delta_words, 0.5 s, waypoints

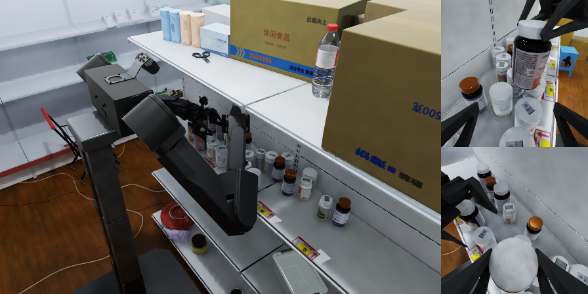R 55 657 1111, 0 56 83, 100 0 0, 49. L -18 718 1188, 81 27 -51, -53 -1 -85, 89. Camera 870, 0 56 83, 100 0 0

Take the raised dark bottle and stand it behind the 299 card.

R left 26 down 1 away 21 tipnear 3 ccw 5 tipleft 1 close 42 L right 21 up 9 near 34 tipnear 2 cw 8 tipright 4 open 1
